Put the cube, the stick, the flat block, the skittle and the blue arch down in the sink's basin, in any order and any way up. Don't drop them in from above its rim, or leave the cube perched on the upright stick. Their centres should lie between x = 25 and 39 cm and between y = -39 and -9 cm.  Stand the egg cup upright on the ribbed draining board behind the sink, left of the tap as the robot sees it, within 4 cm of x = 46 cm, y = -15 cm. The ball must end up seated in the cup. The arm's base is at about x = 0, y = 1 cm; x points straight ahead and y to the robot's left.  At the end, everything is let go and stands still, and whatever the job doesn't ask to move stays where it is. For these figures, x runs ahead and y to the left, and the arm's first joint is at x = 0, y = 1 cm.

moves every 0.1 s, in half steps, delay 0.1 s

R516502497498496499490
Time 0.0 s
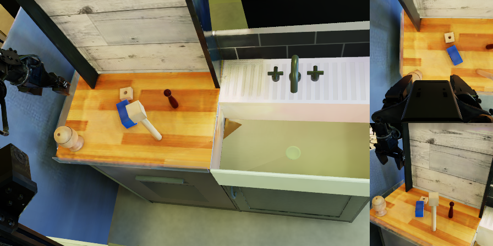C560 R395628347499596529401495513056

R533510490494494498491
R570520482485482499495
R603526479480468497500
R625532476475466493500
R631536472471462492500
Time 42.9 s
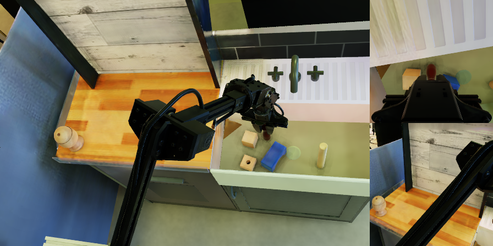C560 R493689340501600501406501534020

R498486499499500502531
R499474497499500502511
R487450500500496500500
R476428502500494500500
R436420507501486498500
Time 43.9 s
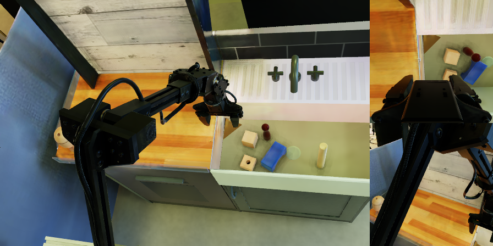C560 R467672340500600499401500516055

R354458510503458499500
R354460506503456499500
R351460500501456498500
R350462498501456498500
R350466492500454500500
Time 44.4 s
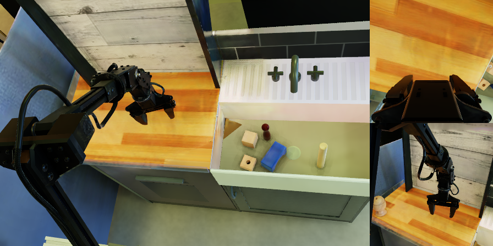C560 R433663343499600502401500485055

R353466490500456500500
R353470490498460499500
R350472493501462498500
R362486489501466498500
R371498486499470497500
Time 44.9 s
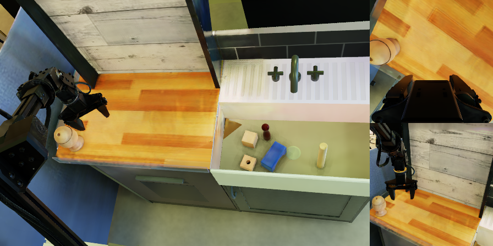C560 R399655342497600503410499456055

R399510485497480497500
R417512488497484497500
R447514488498490495500
R467512491498494495500
R484508490497496497500
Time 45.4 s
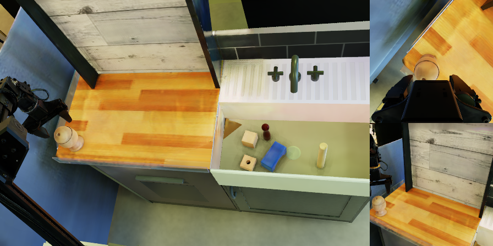C560 R378657342497600503416499445055

R494502494
R498500493
R498500495
R498502493
R498500495
R499500496
hold
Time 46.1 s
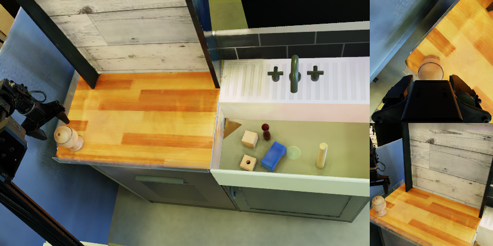C560 R377657341498600502417499444055

hold
hold
R501516498
R501532498
R501550496
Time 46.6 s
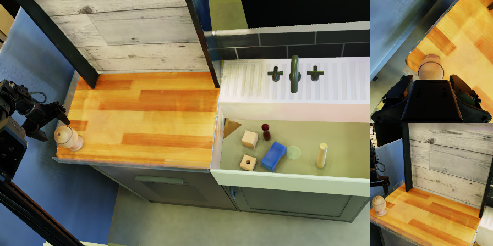C560 R377659341499600501417499444055

R501558498
R504548495
R503534497
R503516499
R503506499
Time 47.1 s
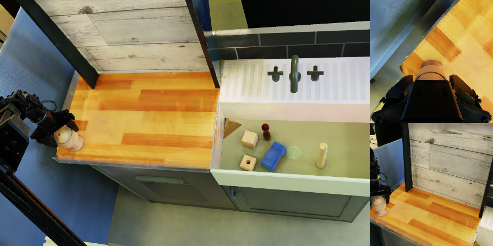C560 R377668341499600501417500444055

hold
hold
hold
hold
hold
hold
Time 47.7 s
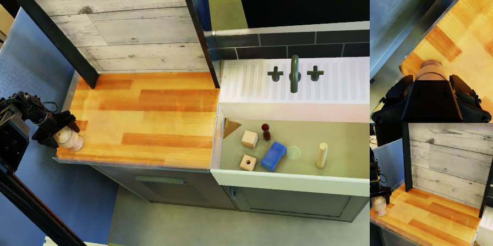C560 R377669341499600501417500444055

hold
hold
R499500502500500500460
R499500502500500500460
R500500500500500500460
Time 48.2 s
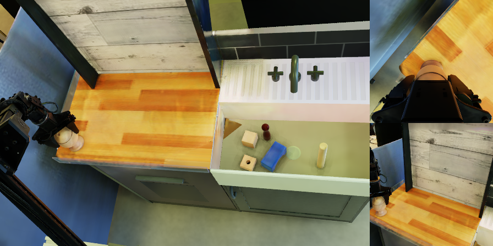C560 R377669340499600501417500444049

R500500500500500500460
R500500500500500500460
R500486500
R500470500
R516454508500502500490
R534442512500506500490
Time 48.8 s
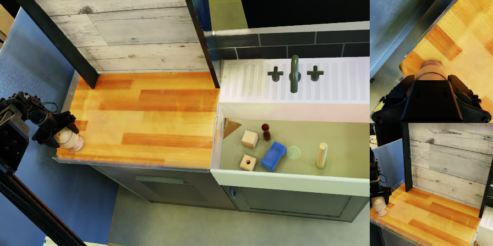C560 R377668340499600500417500444049

R569446522504514501490
R608458530502522501490
R632470530500528500490
R635478527502532501490
R634484522502536501490
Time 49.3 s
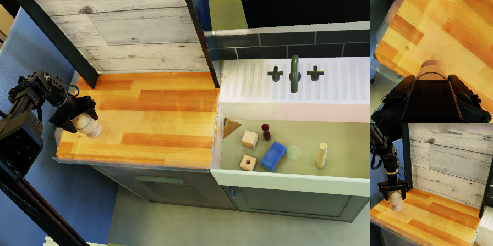C560 R397660344500600500410500456049

R633488520502538501490
R634490518504540501490
R636494516504542501490
R635496514504542501490
R636498510504542501490
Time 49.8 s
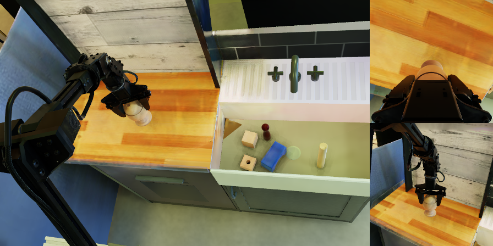C560 R428659347501600499401501486049

R636502510502542501490
R636506512502542501490
R634510511500540500490
R635512508499540502490
R629514512499536502490
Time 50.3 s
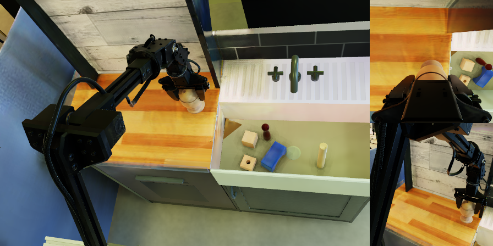C560 R459660351502600503402501518049

R626516515497532501490
R608518525497526501490
R594518535499522502490
R557518543497516501490
R526522547497512501490
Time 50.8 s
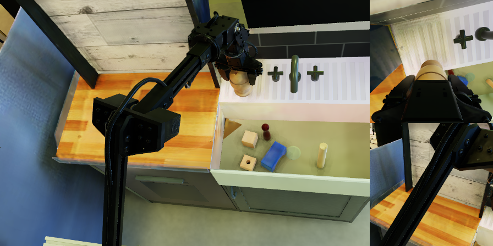C560 R485662359502600503408501538049

R508528532499506502490
R500534513
R495526502
R497516503
R498502506
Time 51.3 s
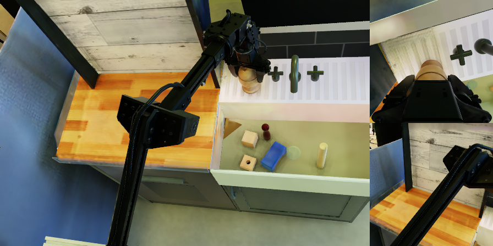C560 R488669363501600500409500542049

R500498506
R501498504
R501496504
R499498504
R499498504
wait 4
R502498501500502500514
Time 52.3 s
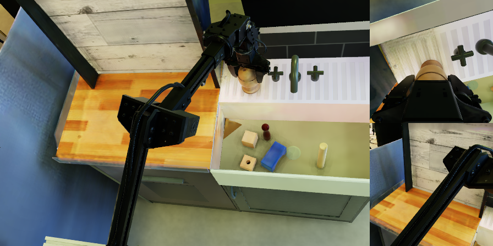C560 R487669364501600501409500542049

R502498501500502500507
R500486500499500502506
R499474497
R499440496
R499414491
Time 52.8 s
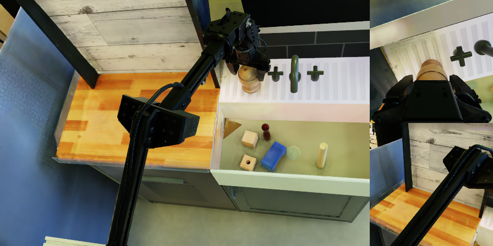C560 R487667364500600500410500543055

R499408478
R496422463
R497450461
R500470470
R504486482
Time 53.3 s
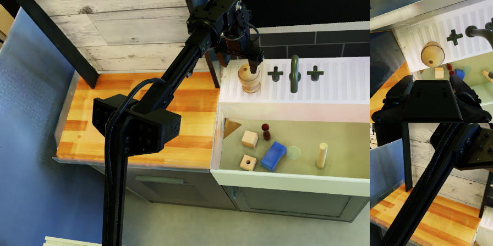C560 R485651359500600500410500543055

R505492491
R506496494
R506496494
R505496493
R503496497
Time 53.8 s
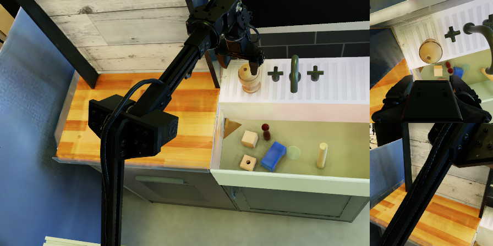C560 R485650357500600500410500543055

R503498499
hold
hold
hold
hold
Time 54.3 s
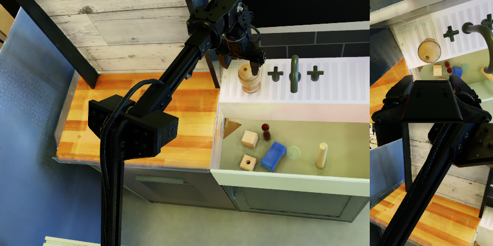C560 R485650357500600500410500543055

hold
hold
hold
hold
hold
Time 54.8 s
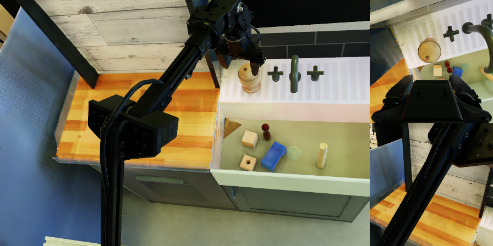C560 R485650357500600500410500543055

hold
hold
hold
hold
hold
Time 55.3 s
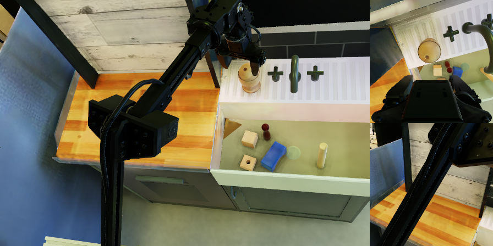C560 R485650357500600500410500543055

done
